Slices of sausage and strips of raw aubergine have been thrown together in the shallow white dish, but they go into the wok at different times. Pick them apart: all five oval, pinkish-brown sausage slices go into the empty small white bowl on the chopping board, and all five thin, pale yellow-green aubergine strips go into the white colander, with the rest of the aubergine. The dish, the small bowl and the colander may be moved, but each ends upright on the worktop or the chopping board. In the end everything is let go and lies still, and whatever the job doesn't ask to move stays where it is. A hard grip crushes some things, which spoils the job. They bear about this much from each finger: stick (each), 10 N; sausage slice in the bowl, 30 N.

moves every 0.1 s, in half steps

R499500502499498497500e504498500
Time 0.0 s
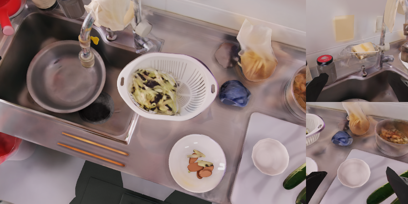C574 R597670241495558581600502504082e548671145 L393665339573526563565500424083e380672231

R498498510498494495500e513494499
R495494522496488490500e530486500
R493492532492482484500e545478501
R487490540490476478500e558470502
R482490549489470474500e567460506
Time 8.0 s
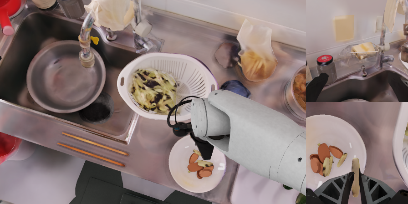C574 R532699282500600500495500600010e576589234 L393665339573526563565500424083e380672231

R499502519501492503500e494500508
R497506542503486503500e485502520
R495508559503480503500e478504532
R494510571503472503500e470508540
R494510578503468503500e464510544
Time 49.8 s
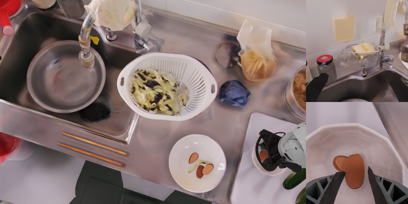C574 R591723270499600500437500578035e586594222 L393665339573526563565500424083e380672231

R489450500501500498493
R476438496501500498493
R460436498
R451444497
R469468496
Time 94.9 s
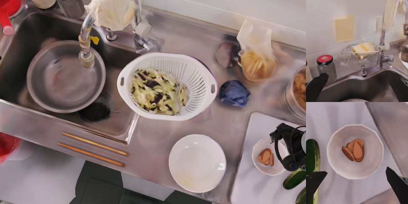C574 R593698270500600500435500576082e580579212 L393665339573526563565500424083e380672231

hold
hold
hold
hold
hold
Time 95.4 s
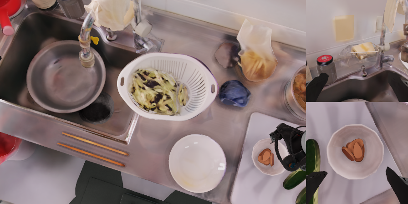C574 R593698270500600500435500576082e580579212 L393665339573526563565500424083e380672231

done
